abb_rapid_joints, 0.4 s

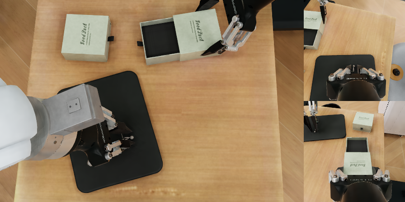R joints 30 73 -92 41 62 5 -73, 629 -41 490, -12 56 -82, 98 22 0, 78. L joints -64 -49 113 -114 -90 29 17, 431 75 492, 15 -41 -90, -95 -32 -1, 18. Camera 303 2 1160, 28 6 -96, 6 -100 -4
T_ROB_R: MoveAbsJ [30.3,73.1,-91.9,40.9,61.9,4.7,-73.5], vmax, fine, tool0;
T_ROB_R: g_MoveTo 78.0;
T_ROB_L: MoveAbsJ [-64.0,-48.6,113.1,-113.8,-90.3,29.5,16.7], vmax, fine, tool0;
T_ROB_L: g_MoveTo 18.3;

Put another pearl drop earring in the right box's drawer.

T_ROB_R: g_MoveTo 70.8;
T_ROB_L: MoveAbsJ [-66.0,-52.2,117.0,-113.4,-93.0,25.9,16.6], vmax, fine, tool0;
T_ROB_L: g_MoveTo 12.3;
